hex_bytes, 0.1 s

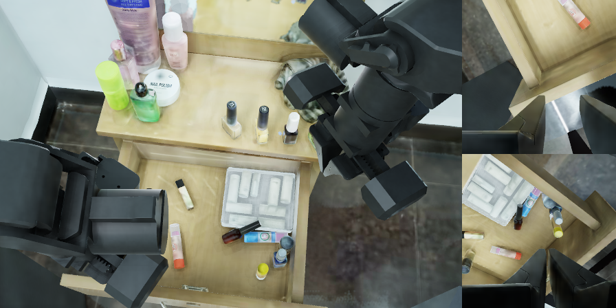R 119 547 243, -18 98 -8, 52 2 -86, 2. L -159 588 157, 1 99 14, 83 7 -55, 22. Camera 684, 0 90 43, 100 0 0

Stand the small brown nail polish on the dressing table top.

82C8247DB7FE8077EBF768288158058037FF83BBE7
